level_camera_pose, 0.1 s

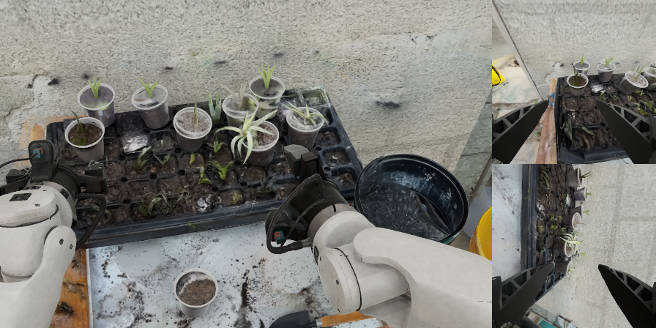R 82 717 562, -31 37 87, -13 -93 35, 78. L -273 745 584, -9 53 84, 99 0 10, 80. Camera 951, 1 78 63, 100 -2 0
R521679390469537587487407535078 L432686396491553584599500510080

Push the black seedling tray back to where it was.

R521679390469537587487407535077 L432686396491553585599500510080
